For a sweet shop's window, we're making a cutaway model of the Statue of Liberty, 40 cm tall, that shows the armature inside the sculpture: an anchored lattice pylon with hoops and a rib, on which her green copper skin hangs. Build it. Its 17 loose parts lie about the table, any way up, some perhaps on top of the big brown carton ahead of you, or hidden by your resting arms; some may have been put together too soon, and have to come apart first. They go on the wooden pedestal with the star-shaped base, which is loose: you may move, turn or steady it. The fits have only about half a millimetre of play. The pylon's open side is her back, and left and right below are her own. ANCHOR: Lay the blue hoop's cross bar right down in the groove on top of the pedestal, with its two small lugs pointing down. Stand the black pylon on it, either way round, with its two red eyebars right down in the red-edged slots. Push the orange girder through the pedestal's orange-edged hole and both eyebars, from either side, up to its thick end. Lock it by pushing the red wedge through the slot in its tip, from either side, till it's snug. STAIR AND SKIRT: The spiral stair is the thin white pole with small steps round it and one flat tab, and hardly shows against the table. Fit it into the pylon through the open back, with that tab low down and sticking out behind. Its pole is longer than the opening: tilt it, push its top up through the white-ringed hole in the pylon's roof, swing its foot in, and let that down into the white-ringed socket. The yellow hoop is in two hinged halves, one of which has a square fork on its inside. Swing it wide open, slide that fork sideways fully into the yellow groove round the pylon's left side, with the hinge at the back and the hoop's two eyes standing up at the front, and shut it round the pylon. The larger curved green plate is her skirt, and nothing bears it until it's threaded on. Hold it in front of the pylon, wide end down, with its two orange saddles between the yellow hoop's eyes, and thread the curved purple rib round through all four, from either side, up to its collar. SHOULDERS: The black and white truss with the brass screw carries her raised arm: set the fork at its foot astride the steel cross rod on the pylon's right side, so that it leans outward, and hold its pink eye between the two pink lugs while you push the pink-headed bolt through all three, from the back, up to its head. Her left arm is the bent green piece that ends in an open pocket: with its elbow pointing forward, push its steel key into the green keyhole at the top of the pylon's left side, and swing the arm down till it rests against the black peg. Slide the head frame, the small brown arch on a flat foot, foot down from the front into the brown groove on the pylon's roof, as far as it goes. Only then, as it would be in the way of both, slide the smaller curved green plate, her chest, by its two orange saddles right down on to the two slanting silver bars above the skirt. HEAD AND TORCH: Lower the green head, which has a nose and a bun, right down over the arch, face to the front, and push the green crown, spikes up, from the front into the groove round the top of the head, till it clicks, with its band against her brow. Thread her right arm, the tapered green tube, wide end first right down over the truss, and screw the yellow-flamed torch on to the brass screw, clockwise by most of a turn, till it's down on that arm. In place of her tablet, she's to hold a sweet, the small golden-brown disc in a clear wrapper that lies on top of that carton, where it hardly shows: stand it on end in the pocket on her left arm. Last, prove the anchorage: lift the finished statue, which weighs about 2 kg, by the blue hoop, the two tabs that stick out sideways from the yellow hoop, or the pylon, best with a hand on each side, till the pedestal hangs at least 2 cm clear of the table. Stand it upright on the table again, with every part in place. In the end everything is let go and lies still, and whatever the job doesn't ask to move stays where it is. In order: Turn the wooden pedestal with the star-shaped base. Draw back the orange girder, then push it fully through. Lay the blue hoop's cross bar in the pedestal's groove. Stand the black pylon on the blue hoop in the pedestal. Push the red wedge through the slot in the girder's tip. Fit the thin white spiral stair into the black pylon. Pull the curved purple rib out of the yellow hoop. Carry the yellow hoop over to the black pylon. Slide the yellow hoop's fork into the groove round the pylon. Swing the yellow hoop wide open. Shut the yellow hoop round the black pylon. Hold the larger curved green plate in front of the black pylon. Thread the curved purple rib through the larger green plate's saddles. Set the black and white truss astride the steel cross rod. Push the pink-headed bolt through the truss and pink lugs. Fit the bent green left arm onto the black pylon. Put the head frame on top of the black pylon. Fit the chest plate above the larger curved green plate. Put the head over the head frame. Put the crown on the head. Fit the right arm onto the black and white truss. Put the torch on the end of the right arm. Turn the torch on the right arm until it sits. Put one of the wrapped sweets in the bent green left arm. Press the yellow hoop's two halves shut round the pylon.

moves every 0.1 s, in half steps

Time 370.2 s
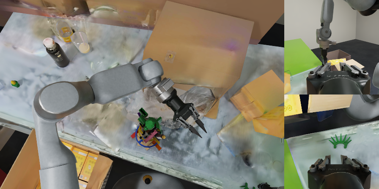C570 R635774234506599510413501549028e640616194 L558705282567526430427505432025e439645294

Le496512500
hold
hold
hold
R497526492
R493546486
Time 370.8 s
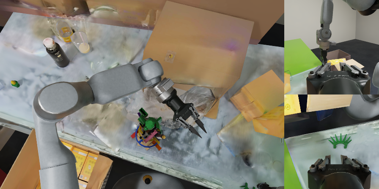C570 R635777234506599511413500549028e642618195 L558705282567526430427505432025e439646294

R491546481
R495538488
R500534494
R502528496
R502520496
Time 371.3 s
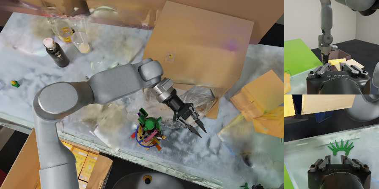C570 R634786233506599511413500549028e646626199 L558705282567526430427505432025e439646294

R502516498
R502514498
R502512498
R502512498
R502512500
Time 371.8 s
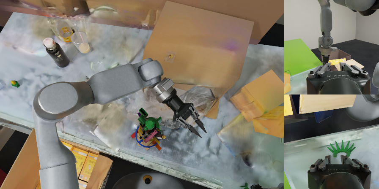C570 R634789233506599511413500549028e648629201 L558705282567526430427505432025e439646294

R502512500
R504510498
R502506498500500500471
R502502498500500500471
R500500498500498500482
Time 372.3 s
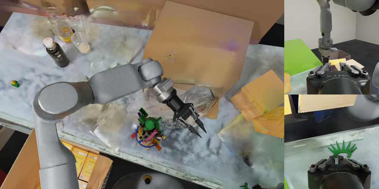C570 R634791233506599511413500549009e649631201 L558705282567526430427505432025e439646294

R500500498500498498492
R500500498500500498492
R498500498500500500492
hold
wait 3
R498478498
